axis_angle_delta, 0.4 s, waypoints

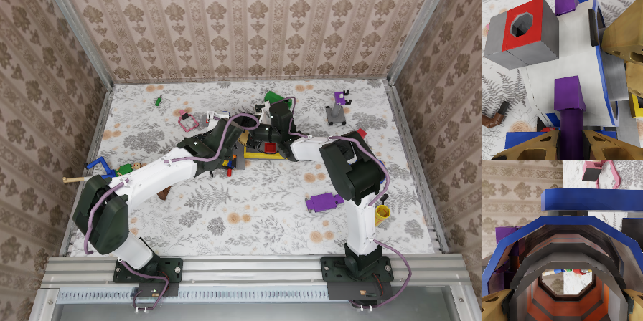R 418 50 128, 32 92 -25, -1 -26 -97, 64. L 349 98 164, 72 4 -70, -6 -99 -12, 14. Camera -158 1 948, 49 3 -87, 0 -100 -3

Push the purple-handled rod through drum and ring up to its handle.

right position: 0.0 0.0 0.0; rotation: 0.32 0.25 0.91 0.3; gripper: 2.3
left position: 0.3 0.0 0.2; rotation: 0.36 -0.43 0.83 0.4; gripper: 3.5
